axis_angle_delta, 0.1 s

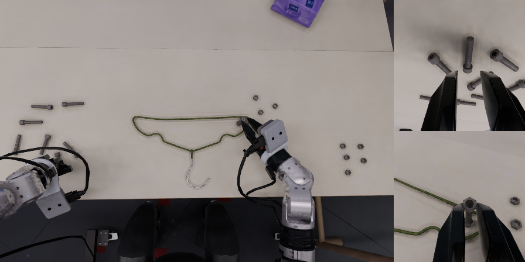R 364 -97 61, 72 59 -37, 63 -78 -2, 12. L 202 324 44, 31 19 -93, -51 86 1, 22. Camera 151 24 719, 26 -1 -97, 15 -99 5

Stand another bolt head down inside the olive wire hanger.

right position: 0.4 0.3 -0.4; rotation: -0.60 -0.45 -0.66 0.4; gripper: 0.0
left position: 0.0 0.0 0.0; rotation: 0.10 -0.18 0.98 0.1; gripper: 2.2
